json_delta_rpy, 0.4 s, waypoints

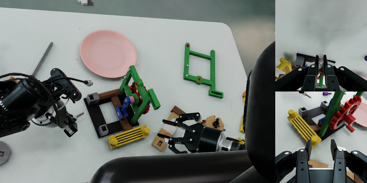R 263 -134 86, 50 68 -53, 86 -44 24, 40. L 320 126 50, 18 -45 -88, 85 51 -9, 12. Camera 3 203 857, 42 -30 -85, -15 -95 27

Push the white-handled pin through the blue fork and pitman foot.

{"right": {"position": {"x": -15.5, "y": 3.1, "z": -17.6}, "rotation": {"roll": 1.4, "pitch": 2.0, "yaw": -4.3}}, "left": {"position": {"x": 9.8, "y": -44.5, "z": 7.5}, "rotation": {"roll": -1.6, "pitch": -0.9, "yaw": -9.6}, "grip": 0.00}}
